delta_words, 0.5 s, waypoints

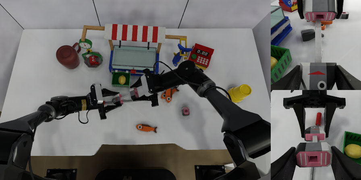R 1 644 198, -80 58 -15, -21 -4 98, 46. L -74 702 186, 89 41 21, 21 3 -98, 46. Camera 757, 0 95 31, 100 0 0

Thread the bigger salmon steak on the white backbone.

R left 2 down 8 away 2 tipaway 0 close 6 L up 1 tipaway 0 close 11
